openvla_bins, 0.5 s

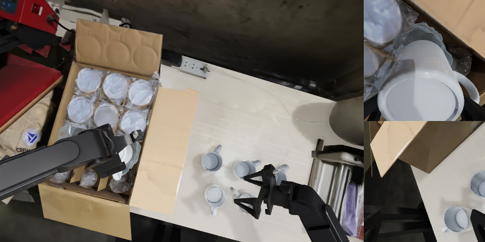R 189 214 768, -84 -1 53, 47 -50 73, 98. L -198 87 701, -2 17 99, 38 91 -15, 81. Camera 1127, 0 -14 -99

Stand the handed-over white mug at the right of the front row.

126 126 126 130 123 127 255 129 126 118 128 129 127 173
